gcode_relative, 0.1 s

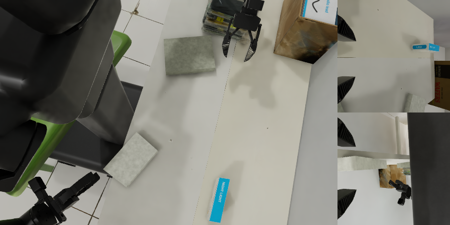R 44 -250 22, 56 83 1, 5 -4 100, 68. L 394 250 131, 2 -81 -58, -100 0 -3, 59. Camera 297 -231 969, -8 27 -96, 96 28 0

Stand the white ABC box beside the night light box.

T1 G91 G1 X0.6 Y0.2 Z-2.1 A-0.7 B-0.7 C0.9 S68.2
T2 G91 G1 X0.0 Y0.0 Z0.0 A0.0 B0.0 C0.0 S60.2
